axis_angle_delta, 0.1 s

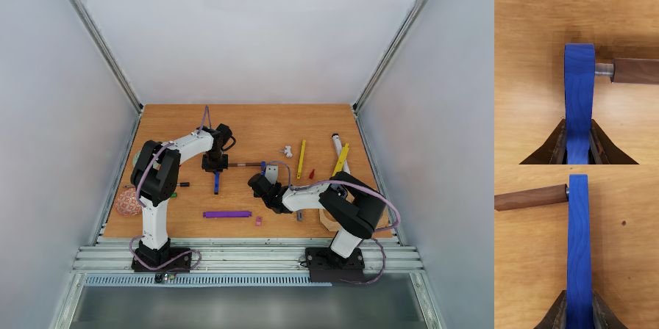R 294 -67 25, 70 9 -71, -1 -99 -14, 14. L 344 132 30, 0 2 -100, 1 -100 -2, 14. Camera -107 4 858, 51 0 -86, 0 -100 0

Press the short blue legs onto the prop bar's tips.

right position: 0.1 0.0 0.0; rotation: 0.59 0.11 0.80 0.3; gripper: 0.0
left position: 0.1 -1.2 0.2; rotation: -0.75 -0.21 -0.63 1.6; gripper: 0.0
